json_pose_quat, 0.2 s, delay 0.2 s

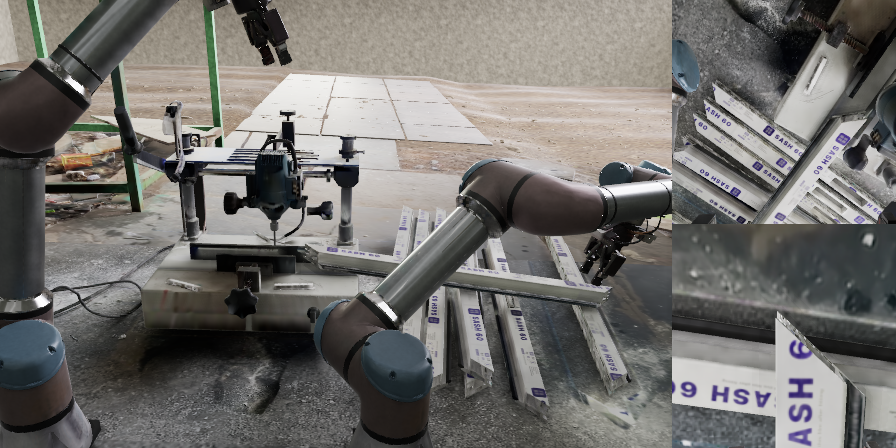R 553 -858 112, -1 34 -94, -100 -1 0, 66. L 399 -74 652, 10 -36 -93, 87 48 -9, 87. Camera -765 -224 772, 93 2 -37, 3 -100 1
{"right": {"position": [0.553, -0.858, 0.112], "rotation": [0.122, -0.700, 0.692, 0.126], "gripper": 0.066}, "left": {"position": [0.399, -0.074, 0.652], "rotation": [0.134, 0.494, 0.849, -0.132], "gripper": 0.087}}

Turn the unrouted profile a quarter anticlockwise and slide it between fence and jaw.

{"right": {"position": [0.553, -0.859, 0.112], "rotation": [0.122, -0.700, 0.693, 0.125]}, "left": {"position": [0.471, -0.221, 0.567], "rotation": [0.157, 0.542, 0.810, -0.160], "gripper": 0.088}}
